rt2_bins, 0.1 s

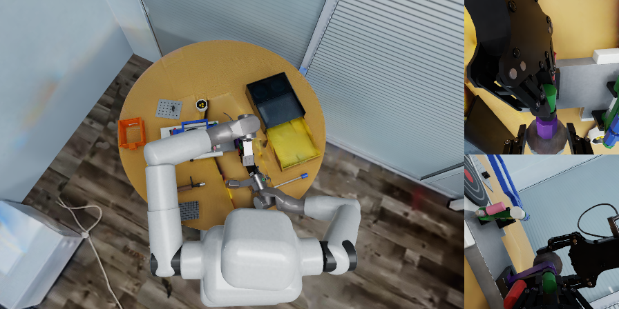R 447 -3 92, 93 36 10, 5 -39 92, 17. L 509 5 100, 30 10 -95, -12 99 7, 54. Camera 38 52 1227, 31 -1 -95, -2 -100 0

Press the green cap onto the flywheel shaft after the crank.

0 125 128 128 128 128 128 255 128 128 128 128 127 128 208
